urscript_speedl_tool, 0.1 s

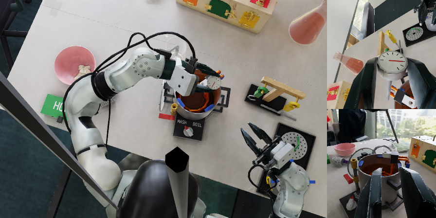R 214 726 93, -64 0 77, 77 0 64, 17. L 116 653 196, 94 31 -17, -32 55 -77, 32. Camera 936, 0 98 20, 100 0 0

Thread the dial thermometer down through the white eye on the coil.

speedl(in_tool([0.000, 0.000, 0.000, 0.00, 0.00, 0.00]), a=5) # right
rq_move(199) # right
speedl(in_tool([-0.011, -0.048, -0.023, 0.15, 0.06, -1.05]), a=5) # left
rq_move(253) # left
